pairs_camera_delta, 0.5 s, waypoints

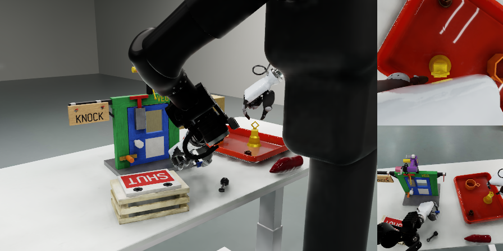R 240 -25 1241, -4 100 9, -97 -6 22, 37, tips -29 102 192, -36 168 215, -42 112 160, -63 117 152, -84 123 145. L 36 113 1016, 49 63 60, -64 -21 74, 13, tips 23 124 188, 24 175 198, 32 129 148, 54 134 141, 75 138 136. Camera 391, 0 -97 -25

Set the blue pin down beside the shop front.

R: position x=+0 y=+0 z=+0 rotation rx=+0.1 ry=+0.1 rz=+0.0 grip=+5 thumb thumb_x=+0 thumb_y=+1 thumb_z=+0 index index_x=+0 index_y=+0 index_z=+0 | L: position x=+1 y=+18 z=-3 rotation rx=-1.1 ry=-0.4 rz=-0.6 grip=-13 thumb thumb_x=+0 thumb_y=+0 thumb_z=+0
